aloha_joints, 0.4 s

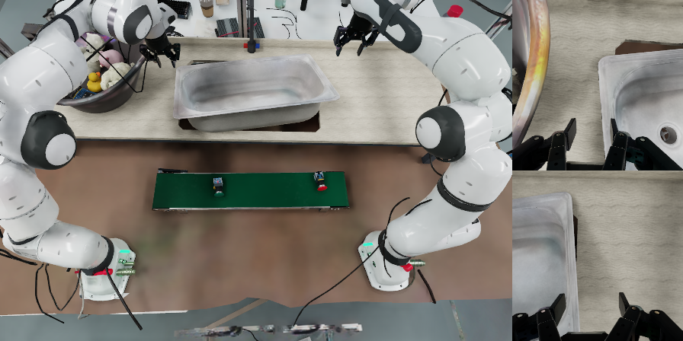R joints 10 18 3 -76 1 94 11, 635 -379 397, -1 5 -100, 3 -100 -5, 74. L joints -15 19 -8 -85 7 111 -27, 653 290 338, 14 2 -99, 4 -100 -2, 48. Camera -158 -7 1126, 42 -3 -91, -3 -100 2
[-0.267, 0.338, -0.138, -1.488, 0.127, 1.936, -0.474, 0.55, 0.169, 0.320, 0.059, -1.321, 0.024, 1.636, 0.186, 0.84]

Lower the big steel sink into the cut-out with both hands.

[-0.274, 0.468, -0.150, -1.271, 0.060, 1.698, -0.513, 0.69, 0.215, 0.473, 0.075, -1.181, -0.005, 1.613, 0.195, 0.75]
